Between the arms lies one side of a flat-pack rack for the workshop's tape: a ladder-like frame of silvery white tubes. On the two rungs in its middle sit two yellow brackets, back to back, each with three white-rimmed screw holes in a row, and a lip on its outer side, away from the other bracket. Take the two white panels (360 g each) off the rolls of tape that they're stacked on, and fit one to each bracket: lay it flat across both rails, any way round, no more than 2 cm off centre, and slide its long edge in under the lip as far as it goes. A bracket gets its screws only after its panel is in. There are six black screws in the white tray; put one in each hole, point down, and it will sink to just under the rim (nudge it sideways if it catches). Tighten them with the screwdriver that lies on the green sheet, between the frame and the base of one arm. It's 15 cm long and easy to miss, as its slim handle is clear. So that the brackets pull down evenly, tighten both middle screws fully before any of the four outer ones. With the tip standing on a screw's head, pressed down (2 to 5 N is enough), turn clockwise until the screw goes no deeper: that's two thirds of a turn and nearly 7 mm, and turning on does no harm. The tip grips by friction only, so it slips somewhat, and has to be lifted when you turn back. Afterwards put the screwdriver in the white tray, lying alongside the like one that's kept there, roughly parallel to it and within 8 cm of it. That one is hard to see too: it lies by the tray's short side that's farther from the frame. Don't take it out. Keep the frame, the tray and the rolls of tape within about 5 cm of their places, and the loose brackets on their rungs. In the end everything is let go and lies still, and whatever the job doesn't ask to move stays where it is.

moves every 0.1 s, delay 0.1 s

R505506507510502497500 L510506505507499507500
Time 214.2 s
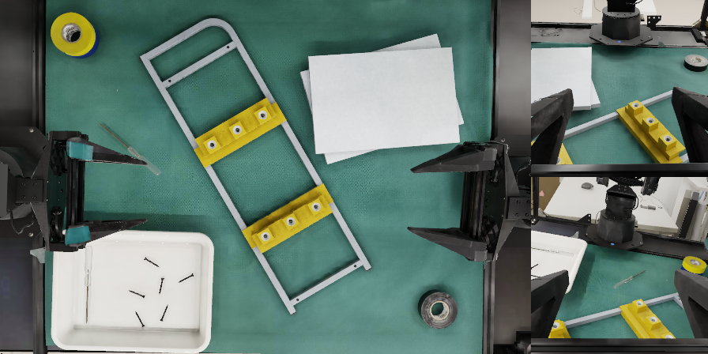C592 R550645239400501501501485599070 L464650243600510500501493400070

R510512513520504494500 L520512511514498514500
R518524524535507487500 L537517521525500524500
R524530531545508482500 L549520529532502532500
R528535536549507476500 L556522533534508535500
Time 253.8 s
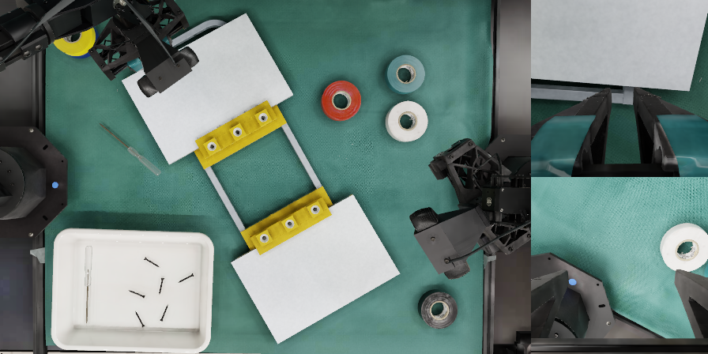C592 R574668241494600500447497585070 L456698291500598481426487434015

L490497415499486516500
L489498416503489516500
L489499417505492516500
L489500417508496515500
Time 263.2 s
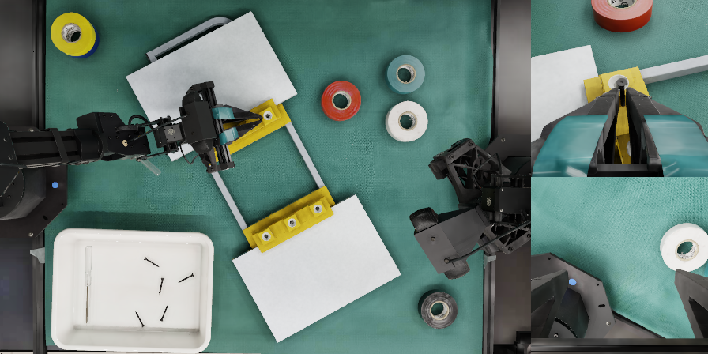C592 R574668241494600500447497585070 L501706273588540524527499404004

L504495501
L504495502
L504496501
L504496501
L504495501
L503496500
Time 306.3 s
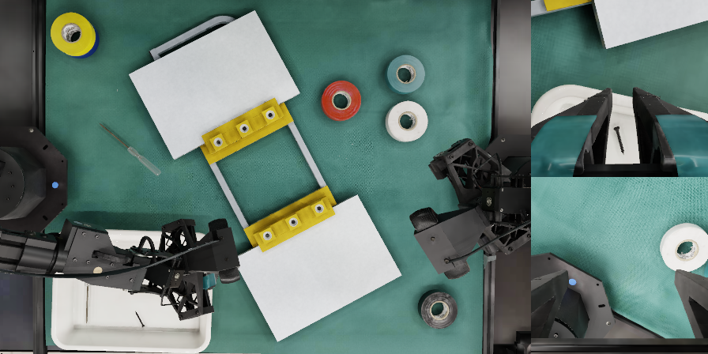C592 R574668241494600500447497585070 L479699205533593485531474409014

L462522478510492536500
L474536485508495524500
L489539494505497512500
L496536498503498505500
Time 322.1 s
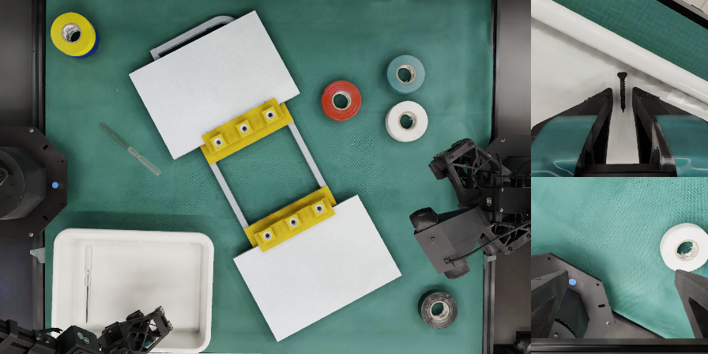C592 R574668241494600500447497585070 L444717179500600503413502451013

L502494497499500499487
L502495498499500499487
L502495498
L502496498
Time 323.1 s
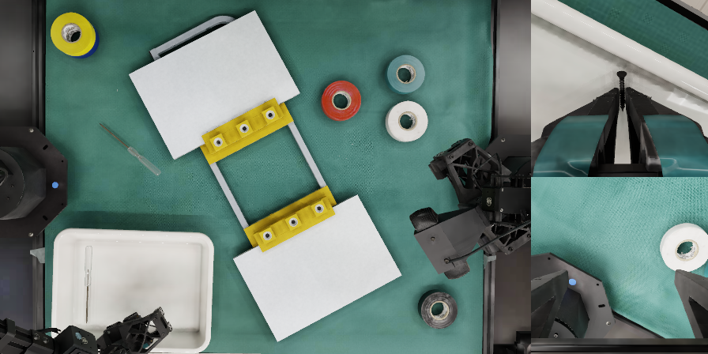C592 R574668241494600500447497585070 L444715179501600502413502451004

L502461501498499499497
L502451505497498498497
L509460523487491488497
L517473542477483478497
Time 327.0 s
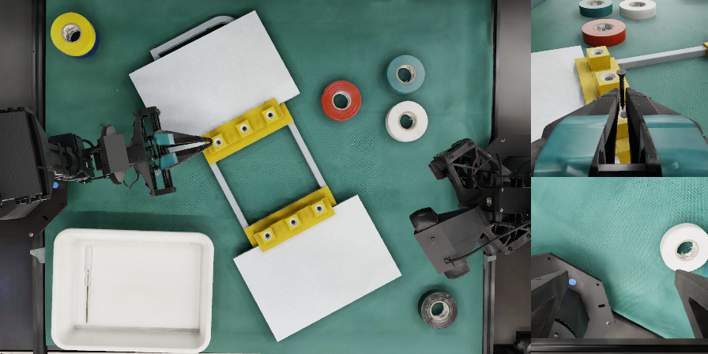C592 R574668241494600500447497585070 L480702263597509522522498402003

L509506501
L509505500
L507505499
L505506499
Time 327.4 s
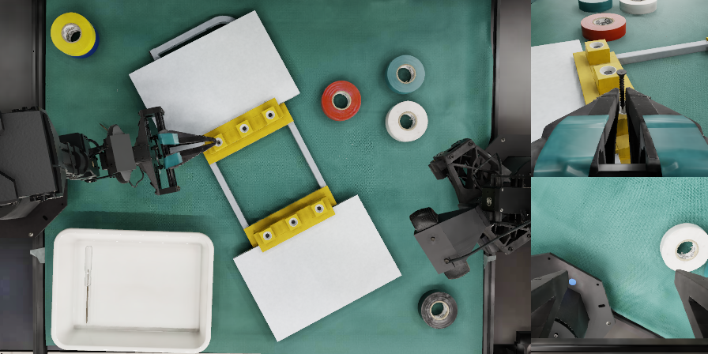C592 R574668241494600500447497585070 L481705263597510522522498402003

L505504499
L504501499
L504500499
L504499499
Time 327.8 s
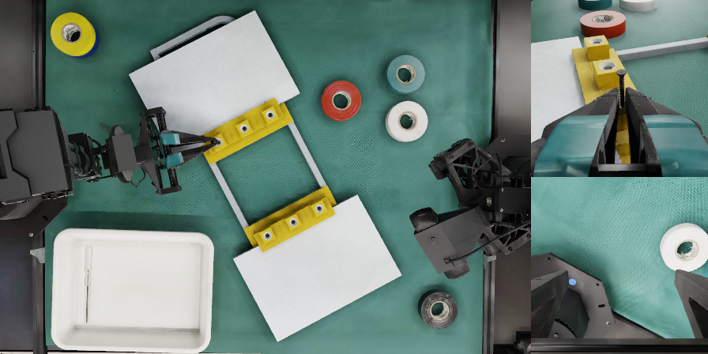C592 R574668241494600500447497585070 L482706263597509522522498402003

L504500498
L504500498
L504499500
L502500499
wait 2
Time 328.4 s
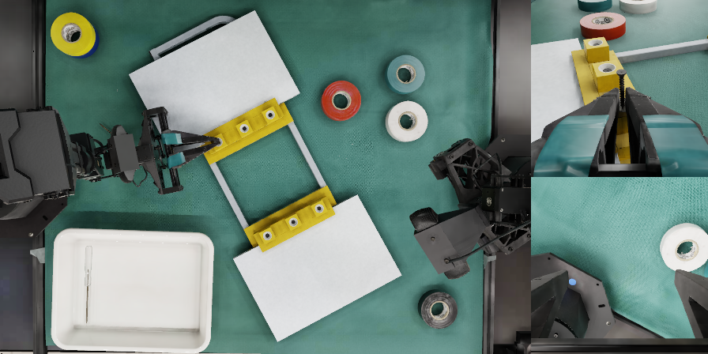C592 R574668241494600500447497585070 L482706263597508521522498402003

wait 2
L500499500501500500520
L500499500501500500520
L500500500500500500514
hold
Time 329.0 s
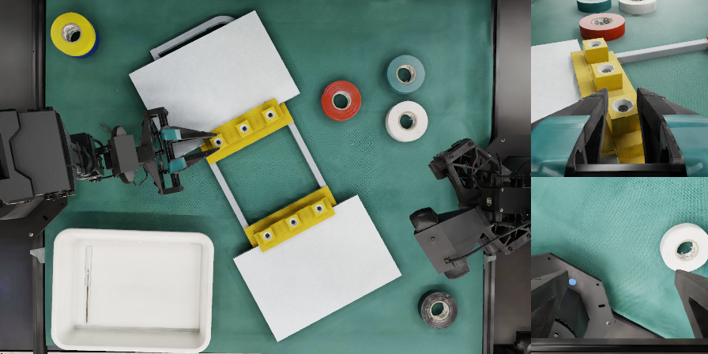C592 R574668241494600500447497585070 L482706263597508521521499402021

hold
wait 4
L499492499
L497483500
L488478500504500508500
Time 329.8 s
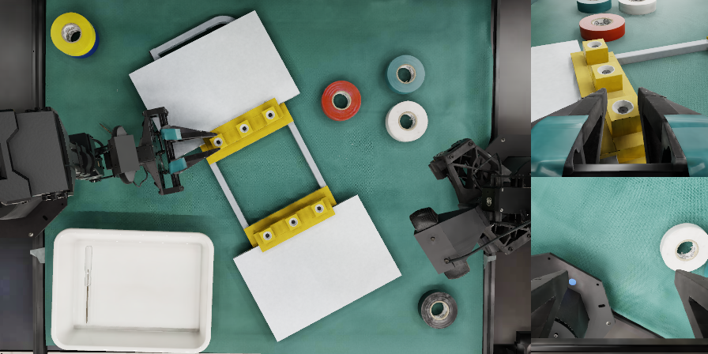C592 R574668241494600500447497585070 L483705263597508521522499402021

L478479500508500516500
L468489501513502525500
L461498502516503531500
L457504504517504533500
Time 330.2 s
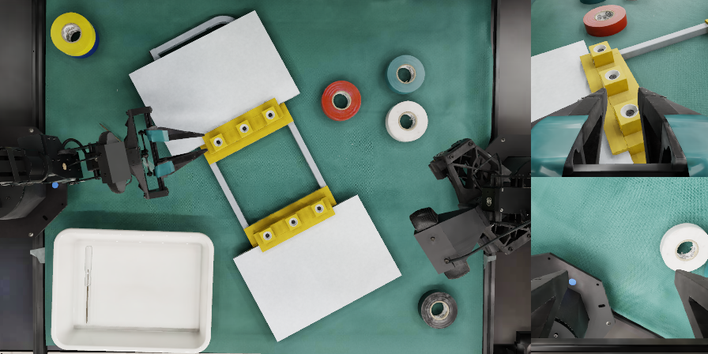C592 R574668241494600500447497585070 L474697263593529521516519403021

L456506503516505532500
L456507504515507532500
L457506503514508532500
L457506504511510534500
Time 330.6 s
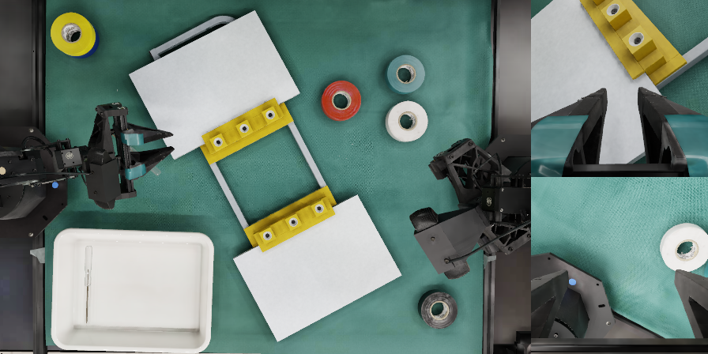C592 R574668241494600500447497585070 L461697263581555522498540408021

L459504503508511536500
L461501504503513541500
L461500505500514546500
L464502504493514547500
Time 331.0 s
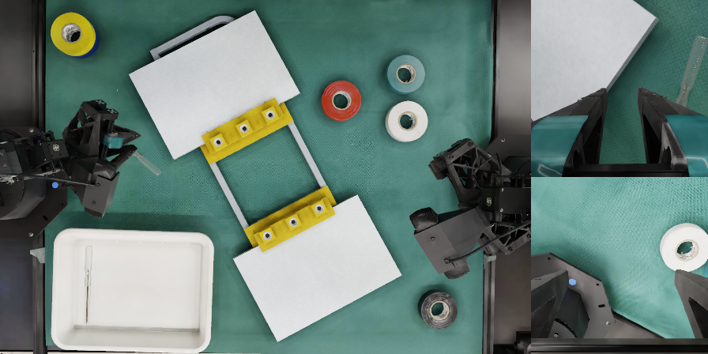C592 R574668241494600500447497585070 L446699264551584517462540417021

L467505503488513548500
L478520503490508535500
L488533502493504521500
L497534502497501509500
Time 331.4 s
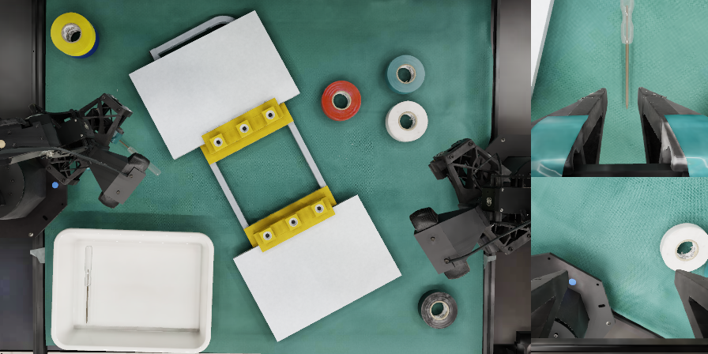C592 R574668241494600500447497585070 L436703264506600503437506422021

L500531502499500504500
L498520501
L497510500
L497504500
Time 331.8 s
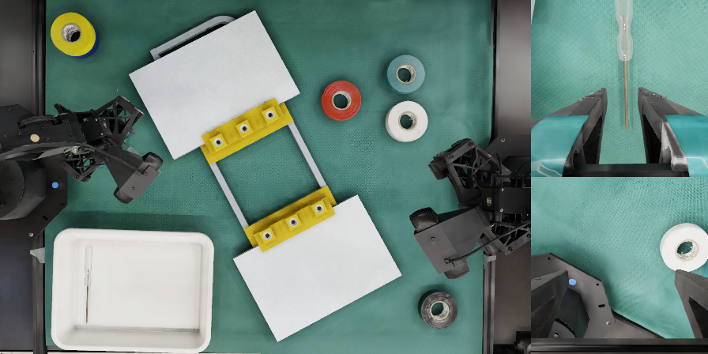C592 R574668241494600500447497585070 L436712265502600502436503423021

L497503500
L497502500
L497501500
L498501500
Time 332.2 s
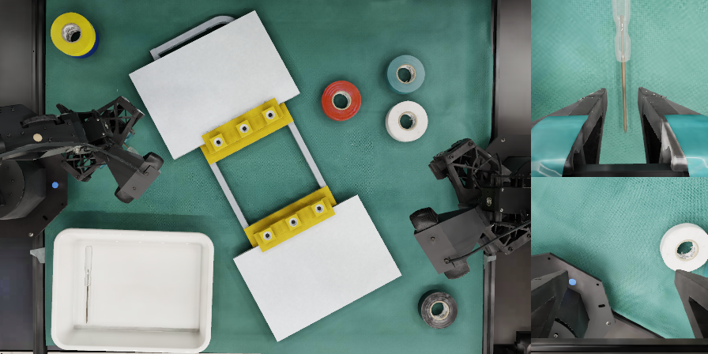C592 R574668241494600500447497585070 L436712265501600502436502423021

hold
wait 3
L500503501
L500505501
L499507501500499499500
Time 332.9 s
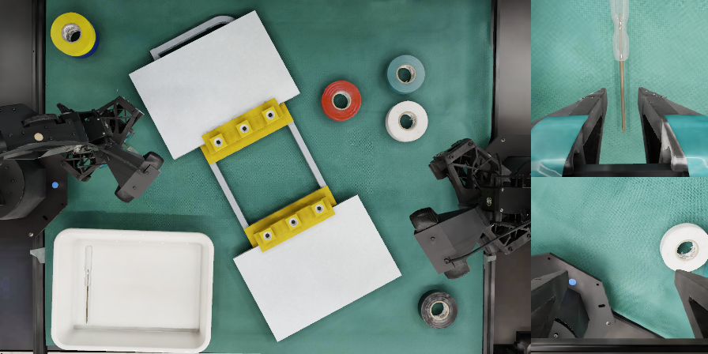C592 R574668241494600500447497585070 L435713265500600501436501423021

L499506501
L499507501
L498508501
L500505500
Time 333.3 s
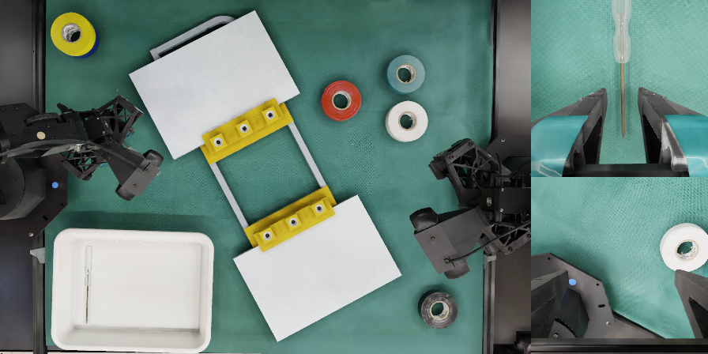C592 R574668241494600500447497585070 L435716265500600502437502422021

L500505500
L500506500
L501507500
L501506500
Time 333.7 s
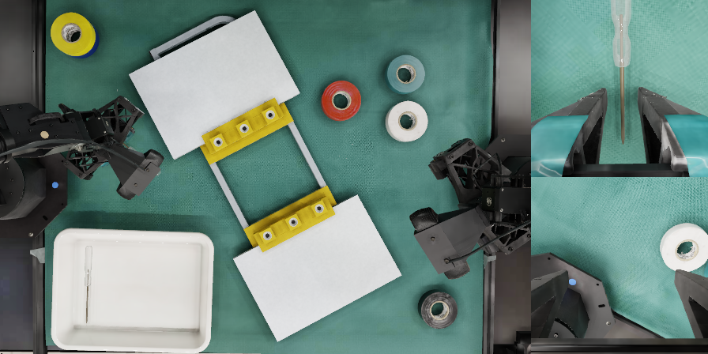C592 R574668241494600500447497585070 L435718265501600502437502422021

L500500500
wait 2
L500498500
L500497500
L500497500
L502497500
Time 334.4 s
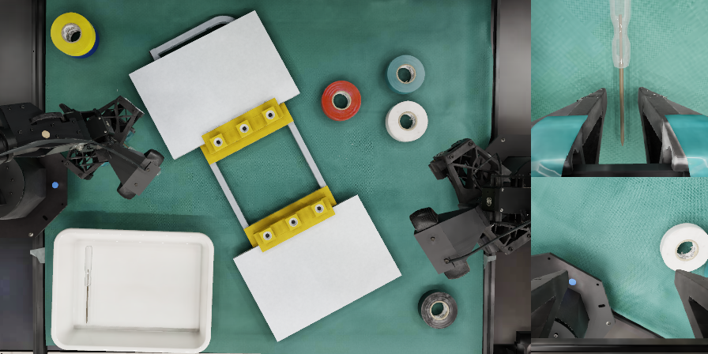C592 R574668241494600500447497585070 L434718265500600501438501422022

L502497500
L503497500
L503497500
L502498500
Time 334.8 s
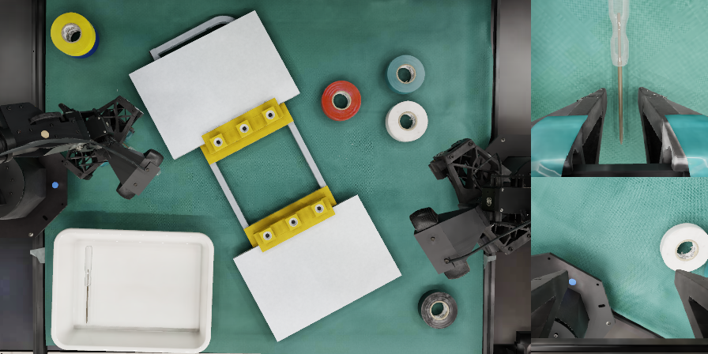C592 R574668241494600500447497585070 L434718265500600501438501422022

hold
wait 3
L501501500
L501502500
L501503501
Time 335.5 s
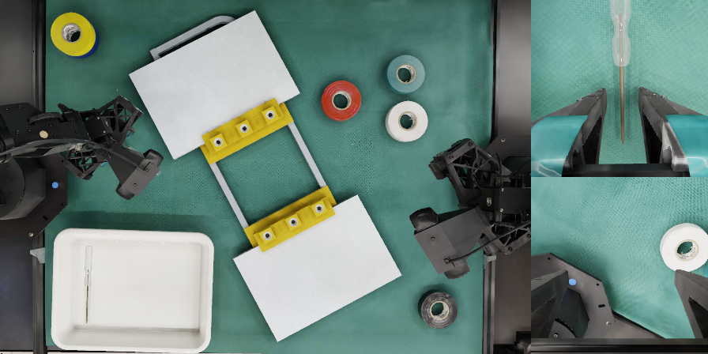C592 R574668241494600500447497585070 L435717265501600502437502422022

L500504501
L500503501
L499503500
L499502500
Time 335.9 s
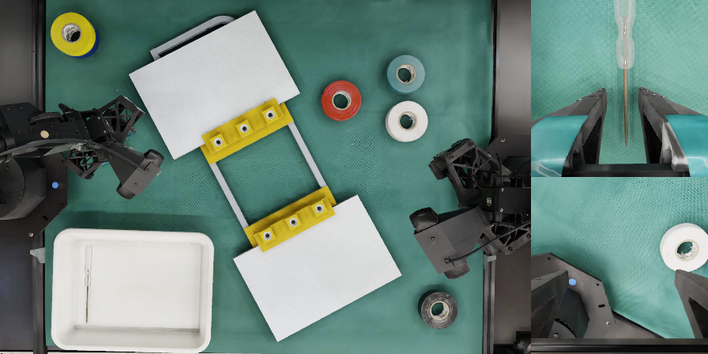C592 R574668241494600500447497585070 L435717266502600502437503422022

L499502500
L498502500
L498502500
hold
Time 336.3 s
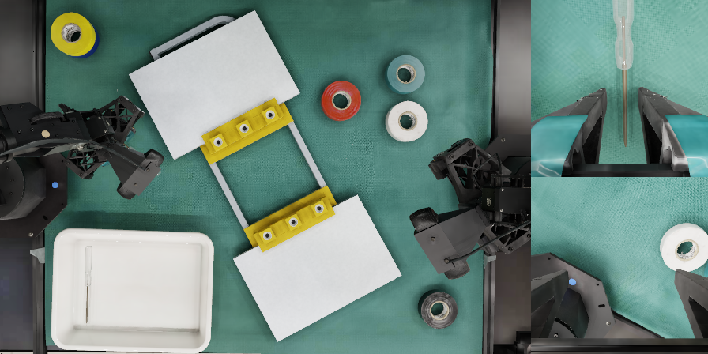C592 R574668241494600500447497585070 L435718266501600502437502422022

hold
R500500500500500500486 L500501500500499501478
R500500500500500500486 L500501500500499501478
R500500500500500500492 L501501501500500500490
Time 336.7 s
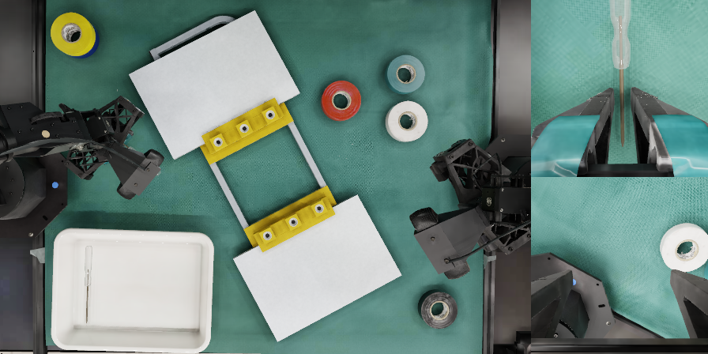C592 R574668241494600500447497585057 L434718265500600501438501422002

L501498501
L501498501
L502498502
L502498502
L502498502
L502498502
L501498501
L501487501
L501476501
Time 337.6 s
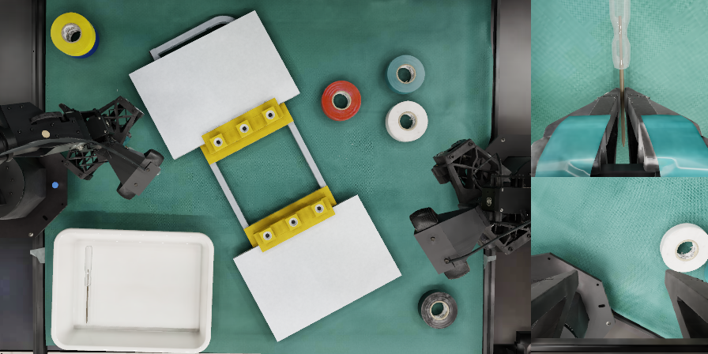C592 R574668241494600500447497585056 L434717265500600501437500422002

L502458501
L503445501
L510442499502499495499
L517445497503499490499
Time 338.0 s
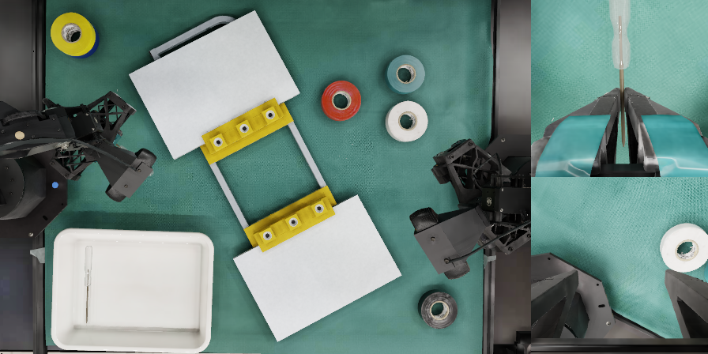C592 R574668241494600500447497585056 L434703265500600501437501422002

L543458491506498476499
L564471486508497465499
L581479482504494459499
L585484480500493459499
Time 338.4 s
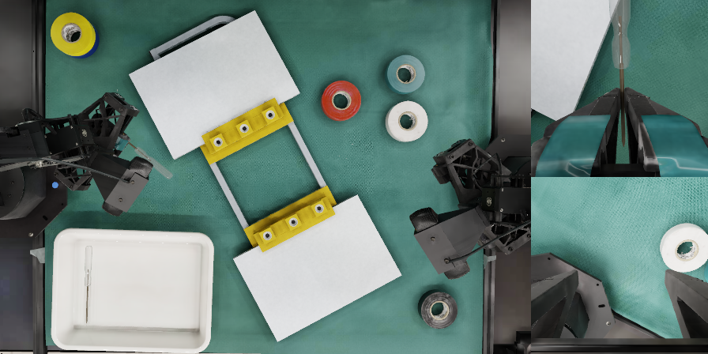C592 R574668241494600500447497585056 L449690263529595509445525420002

R492496500500495498500 L585488479494491461499
R485493500500490497500 L585489479490491463499
R473487500501481496500 L585488478486491464499
R465482499500475496500 L586487478484492465499
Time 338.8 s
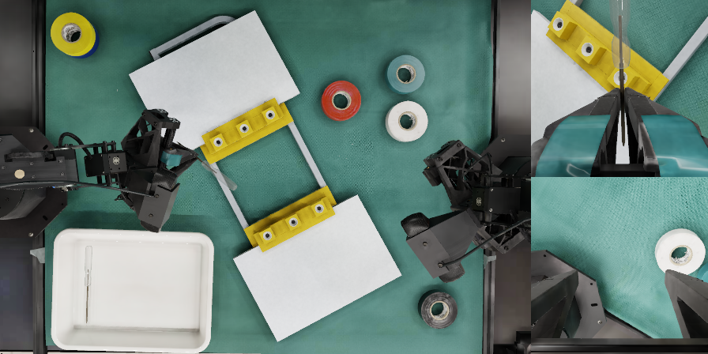C592 R570667241497600500439499579056 L478687256567573510471538412002

R460480499500472497500 L589482479482493464499
R459480499500472498500 L589480479480493463499
R458479498500472499500 L588479478477496461499
R459479498500471499500 L587478478476498459499
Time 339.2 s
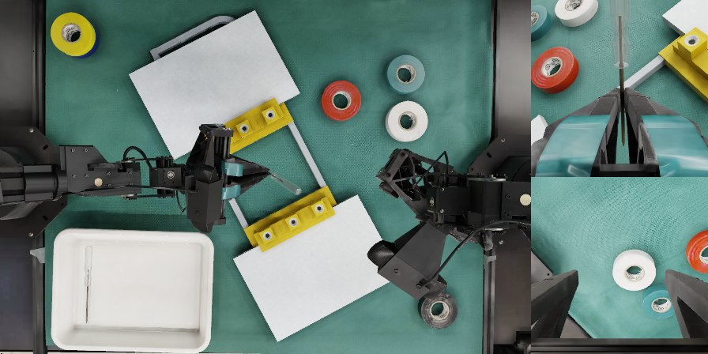C592 R557661242501600499416501554056 L508686249591542505495523403002

R459478498500471500500 L571480481480500464499
R459478497500471501500 L555480484484501470499
R463483497500474502500 L531484488491502482499
R468488497500477502500 L514487493496501490499
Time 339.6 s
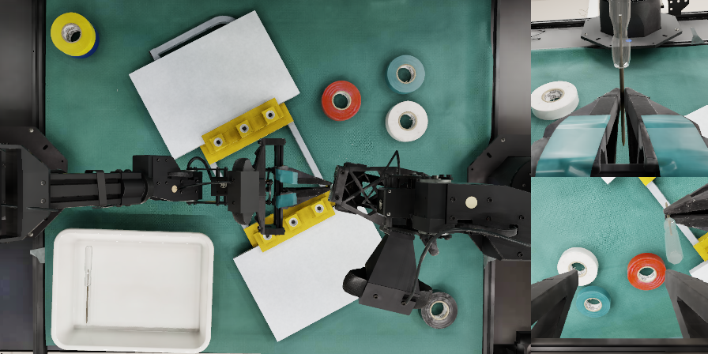C592 R542654243502600500402502521056 L532684244600507501501501400002

R480502498500486502500 L505488496499501495499
R491514498500493502500 L503488496500501496499
R497523498500497502500 L502488496499501497499
R502529498 L502489496499500497499
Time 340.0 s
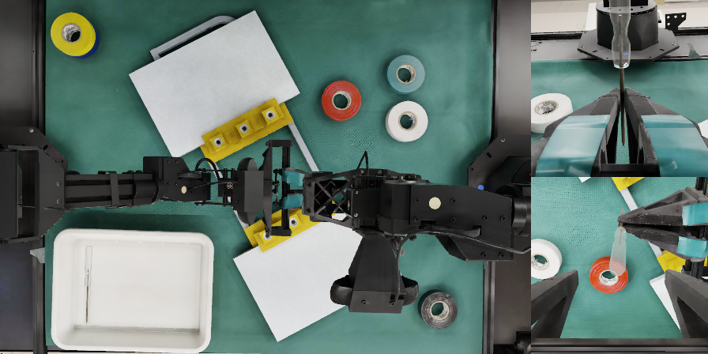C592 R534658243499600500400499505056 L534683243600503501501499400002

R503525497 L502490497
R503519497 L501491497
R503511497 L500492499
R504505497 L500494500
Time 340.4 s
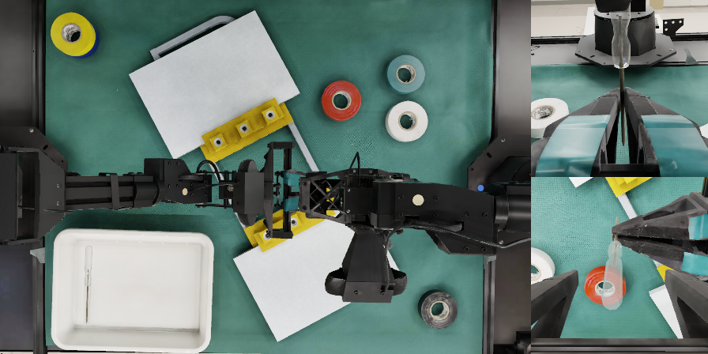C592 R534665243499600500400499505056 L534682242600502501501498400002

R504501497 L500496501
R503500497 L500496501
R503499497 L500496500
R503499497 L500497501
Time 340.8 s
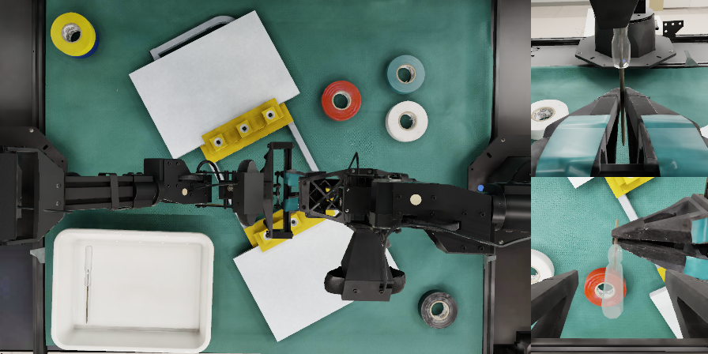C592 R534666243499600500400499504056 L534681242600501501501498400002

R503499498
R503498499
R501497499
R501497499
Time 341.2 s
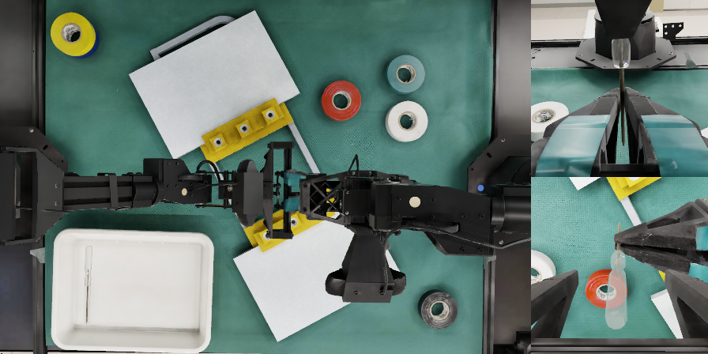C592 R534666242500600500400500504056 L534681242600501501501498400002

R500497500
hold
hold
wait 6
R500500502500500500460
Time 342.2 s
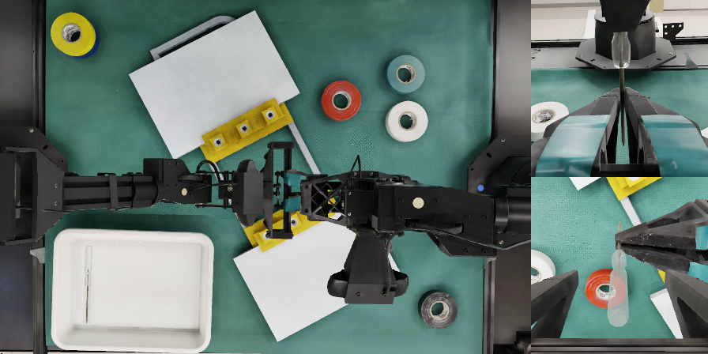C592 R535666242499600500400499503056 L534681242600501501501498400002

R501500503500500500460
R501500502500501499460
R501500502500501500476
R500500502500501500491
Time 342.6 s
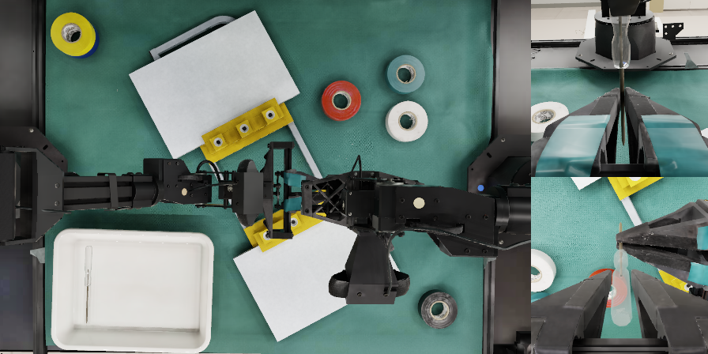C592 R535665242500600500400500503009 L534681242600501501501498400002

R500500502500501500491
R500500502500501500491
hold
R500500502
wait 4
L500501499501501500539
L500500499500501500539
L500499499500500500528
L500500500500500500509
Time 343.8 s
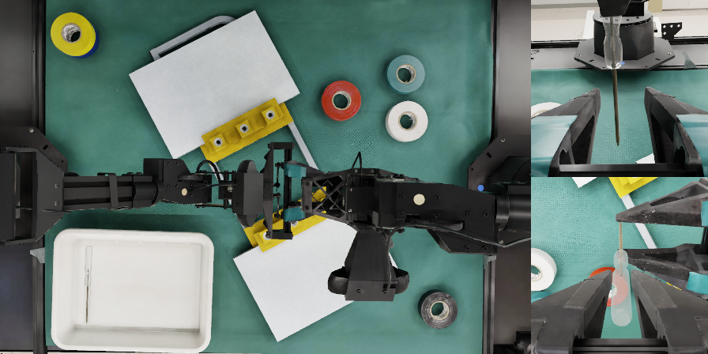C592 R535665243500600500400500504009 L534681242600501500500499400035

hold
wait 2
L489500500
L479498500
R496503495500489500491 L461499500
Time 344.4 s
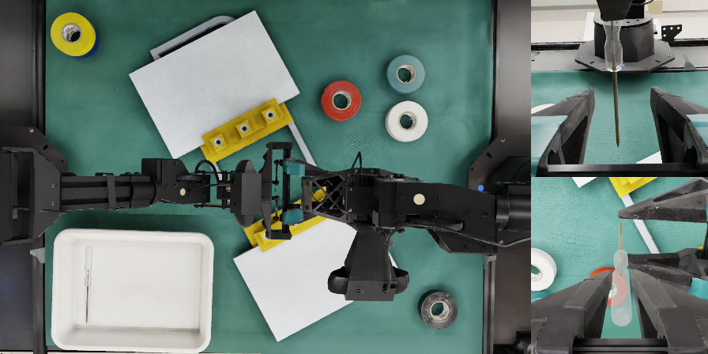C592 R535665243500600500400500504010 L533680242600500500500499400039

R492505491500479500491 L448500499500500502500
R485509483499462500491 L438500494500501509500
R479513479499450500491 L433502490501503515500
R476515476499445500491 L429504483501505520500
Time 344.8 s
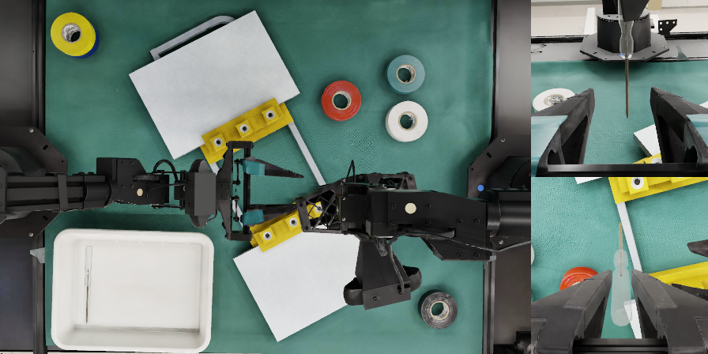C592 R531668239500600500407500463009 L512676241600506499500499400039

R474515475499444501491 L427507481501506522500
R474515475499444501491 L425509479502507521500
R475514475499444501491 L425511479502507520500
R478515480499453500491 L425512480502509517500
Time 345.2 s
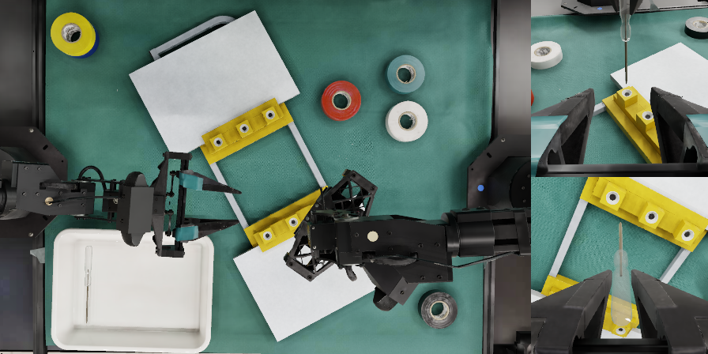C592 R523673232500600499456499410009 L487672235596526492492499400039

R482517483499463500491 L427512480502510515500
R488515490500479501491 L428513481503511512500
R493514495500491501491 L428513480503513510500
R496512497 L443514484502511507500
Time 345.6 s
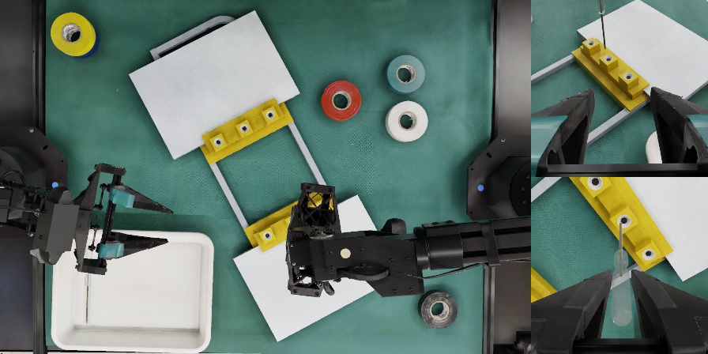C592 R518677228499600499485499401009 L464669229592534482481499402039

R499515499 L457515488501510506500
R500514499 L477517494501506506500
R500512499 L490517498501503506500
R500509499 L498517500501501506500
